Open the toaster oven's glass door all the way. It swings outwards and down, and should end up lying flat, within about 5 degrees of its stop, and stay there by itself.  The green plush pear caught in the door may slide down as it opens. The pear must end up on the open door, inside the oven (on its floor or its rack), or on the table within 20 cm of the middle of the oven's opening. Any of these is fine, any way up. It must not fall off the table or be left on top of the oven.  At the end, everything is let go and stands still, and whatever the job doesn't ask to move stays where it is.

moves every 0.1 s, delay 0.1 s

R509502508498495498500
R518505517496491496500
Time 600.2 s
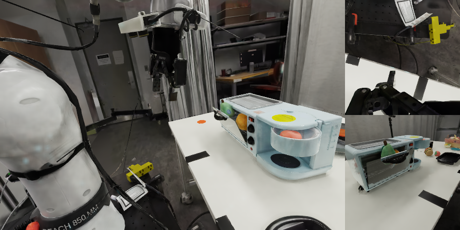C519 R490524354474596508449479583089e406436290

R529507526494485494492
R537509533492482493492
R535508530492483494494
R537509532492482494500
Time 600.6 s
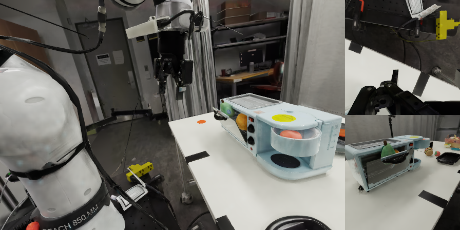C519 R497527361481598500437488577081e413432295

R539509533492481494500
R536507529493483494500
R537507531493483494491
R539508533493482494491
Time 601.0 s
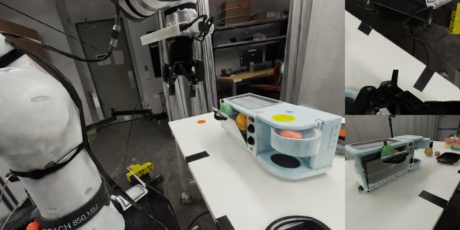C519 R505529369488599490425497566079e424428303

R535507530494483494493
R537508532493483494500
R539510533493482493500
R535508530494483494500
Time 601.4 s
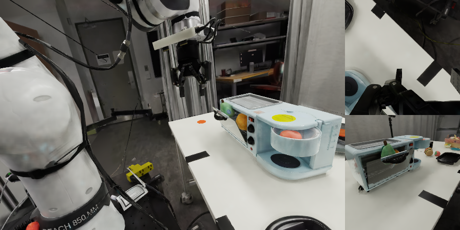C519 R514532376496598482416507554071e434426311

R536510532493483494492
R538511533493482494491
R535509530494484494494
R537511532494483494496
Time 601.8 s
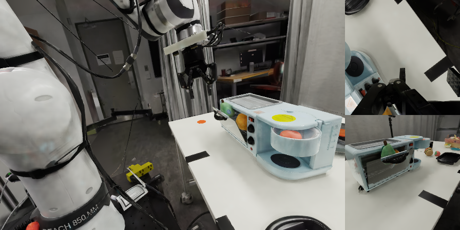C519 R523535384506597476409515539063e442426319

R539512533493482494500
R535510530494483494500
R536513531494483494500
R538515532494482493500
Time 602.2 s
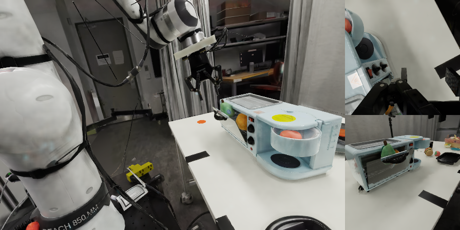C519 R532539391516594471406523523059e451428326

R534513529494484494500
R534516528494484494500
R532517526494484495500
R531516524495485495500
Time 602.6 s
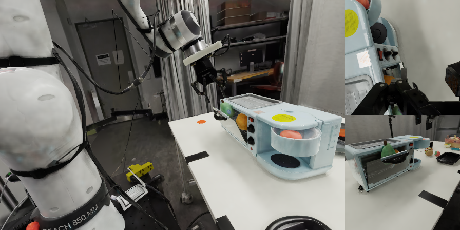C519 R541544397527591468405530507059e458430332

R526513520496488496500
R522511516497490496500
R518509513497491497500
R516508510498492497500
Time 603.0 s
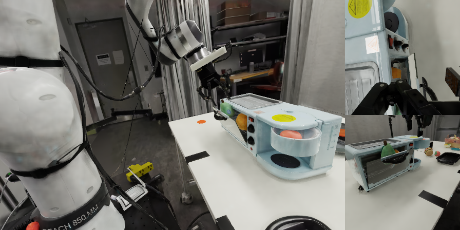C519 R547549401533589467406533496059e463433337

R514507509498492497500
R513506508499493497500
R512505507499494497500
R512505507499494498500
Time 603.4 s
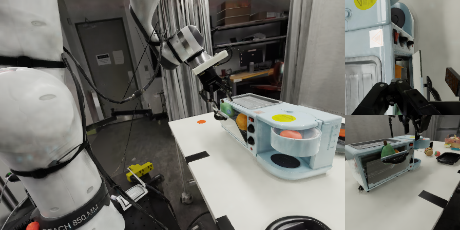C519 R549552402536587468407535490059e465434338

R512505506499495498500
R511503505499496498500
R509501505500497498500
R508499505
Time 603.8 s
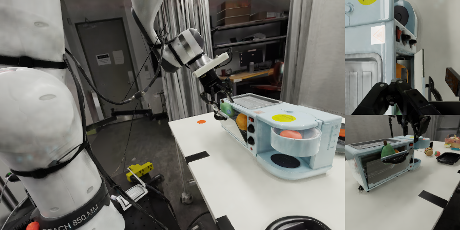C519 R550554402538587467408536487059e466435339

R507497505
R507497505
R507497504
R506497504
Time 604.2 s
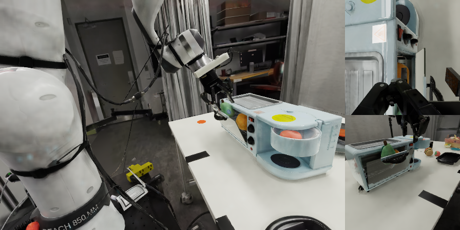C519 R551553403539586468408537487059e466435339

R503499503
R501500502
hold
hold
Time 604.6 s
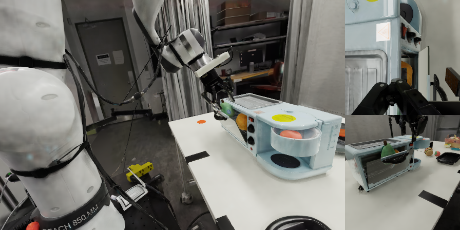C519 R552553404540586469408537486059e467435340

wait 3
R497510494
R494520489500502499500
R498530485500502500492
R503535483500502499492
R507535484501502499489
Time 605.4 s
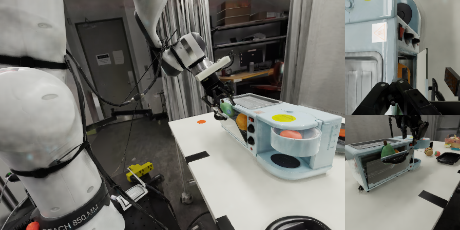C519 R552559401540586468408537485051e469437341

R510534486501503499495
R506528488501503500488
R503523490501503500492
R498516493502503498486
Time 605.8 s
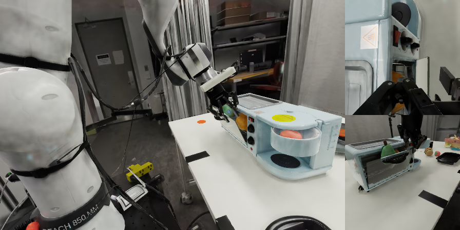C519 R555568397540586467408537485038e472439343

R493511495502503496492
R487510495503502494485
R480510495503502494491
R475513494503502493493
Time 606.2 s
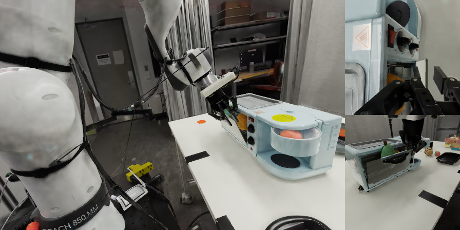C519 R554572397543584468410540485020e473440344

R472514493503503492500
R471517492503503490500
R470519491503503490500
R471523491503503489500
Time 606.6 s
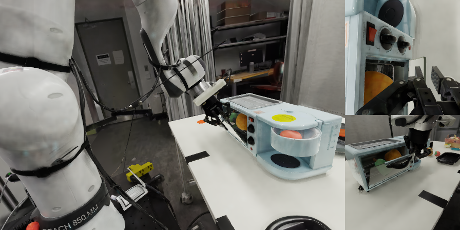C519 R549576397549581469413547485020e472440346

R472526492503503490500
R476528493503503489505
R479529493503503489505
R484529494503503489507
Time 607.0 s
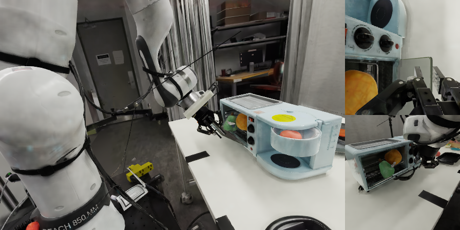C519 R541585396558576471419557486026e471442350

R488526494503503489500
R492519494502503491500
R495514494501503492500
R497510495501503492500
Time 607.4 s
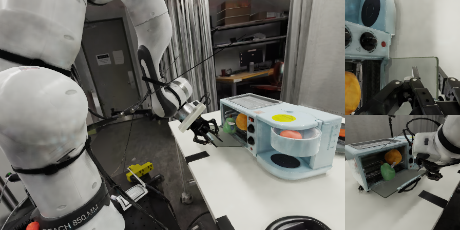C519 R537594395563572473423562487029e472446355

R499508496501503492500
R499507497501503493500
R500505498501503494500
R501505498501503494506
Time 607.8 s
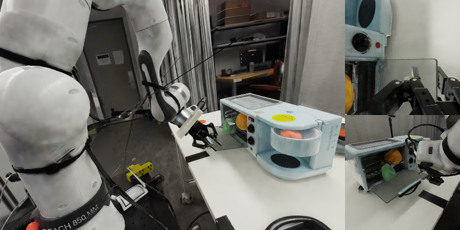C519 R536597395566570472425565488029e473448358

R502505499502503494506
R502506499502502494500
R501504499501502494500
R501501498501502495500
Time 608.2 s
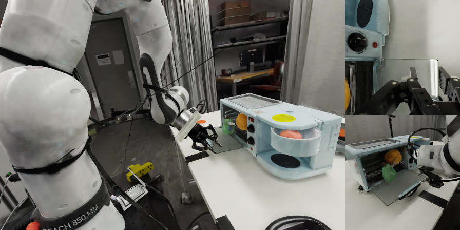C519 R536599395567569473427567488035e473450360

R501499499501503496500
R501497499501503497500
R502497498501503497500
R501497497501503497500
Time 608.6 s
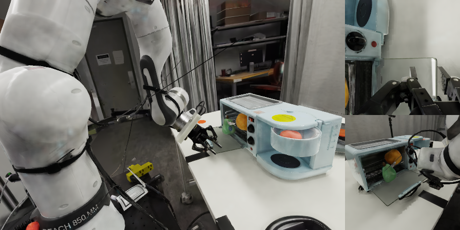C519 R536599395568568473428568488035e473451361

R500498497501502497500
R499499498
R498499499
hold
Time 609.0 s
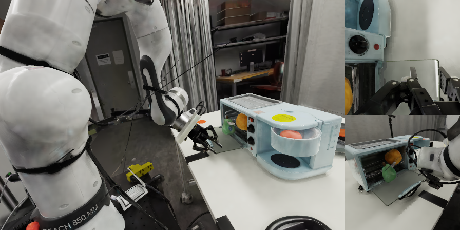C519 R537599395570566472429570491035e473451361

R489490503500500500513
R480480507500500501513
R469466512500500501535
R461453514500500501526
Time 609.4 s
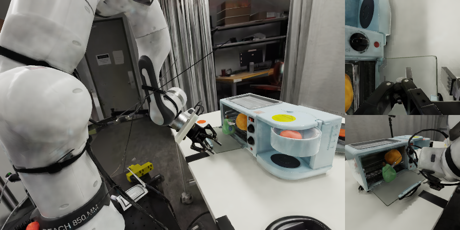C519 R534597397570566473430571491048e471449360

R459443514499500501540
R460437512498500501534
R472452504498500502525
R483468497498500502516
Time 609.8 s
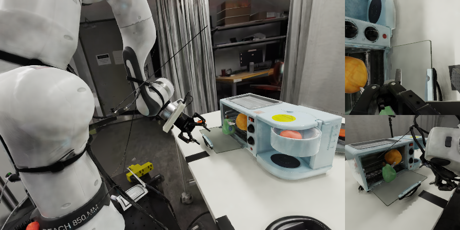C519 R523583404571565473431572492082e464443356

R492484491497500503507
R496493489497500503500
R497497491497500504500
R497496493497500504500
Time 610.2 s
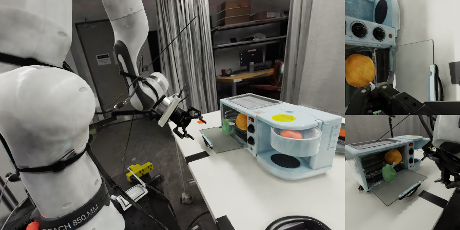C519 R522580403571565473431572491089e461440353

R499496495498500503500
R500496497
R500497499
hold
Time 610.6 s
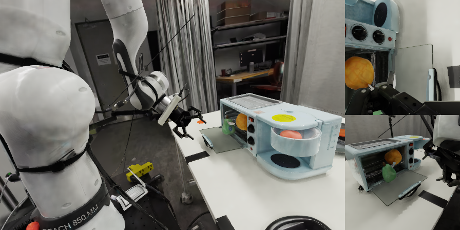C519 R522579402570565472430571490089e461439352

R498501501
R498503502
R498503502
R499503502
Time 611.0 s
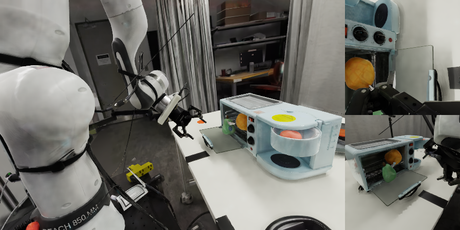C519 R521578402570566472430570490089e460439352

R500502501
R500502501
hold
hold
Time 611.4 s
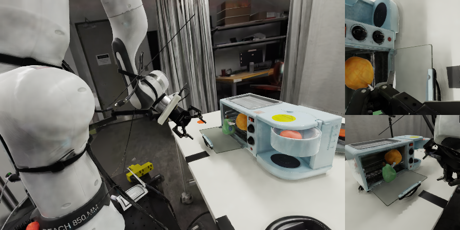C519 R521579402569566472429570490089e460439352

hold
hold
hold
hold
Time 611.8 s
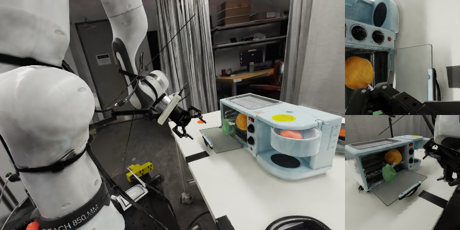C519 R521579402569566472429570490089e460439352

hold
hold
hold
hold
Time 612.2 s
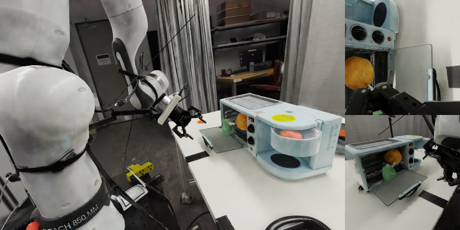C519 R521579402569566472429570490089e460439352

hold
hold
hold
hold
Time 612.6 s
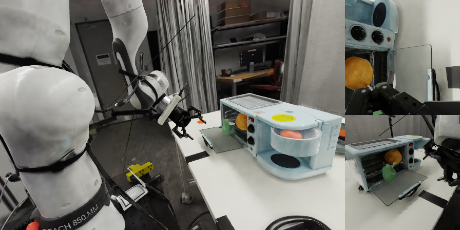C519 R521579402569566472429570490089e461439352

done
